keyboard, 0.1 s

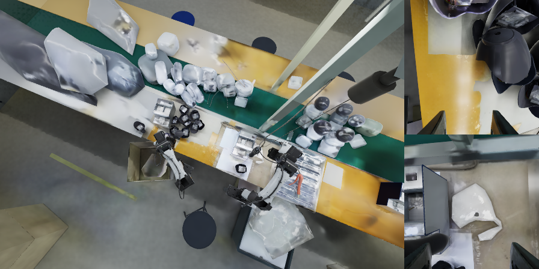R 488 1054 174, 8 88 48, 91 13 -40, 60. L -196 1182 260, 12 94 33, 28 -35 89, 34. Camera 1343, 2 96 27, 100 -2 0

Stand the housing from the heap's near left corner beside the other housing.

R> x1 L> a21 f6 s9 q5
